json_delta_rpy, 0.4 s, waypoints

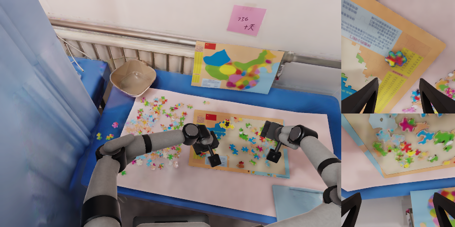R 402 -449 157, 39 -20 -90, 45 89 0, 89. L 385 -150 69, 1 -1 -100, -32 95 -1, 50. Camera -3 6 1101, 49 -2 -87, -4 -100 0

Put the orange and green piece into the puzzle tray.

{"right": {"position": {"x": -0.1, "y": 0.1, "z": -0.1}, "grip": 1.00}, "left": {"position": {"x": 65.9, "y": 113.1, "z": -14.6}, "rotation": {"roll": -3.1, "pitch": 3.8, "yaw": 16.7}, "grip": 0.57}}
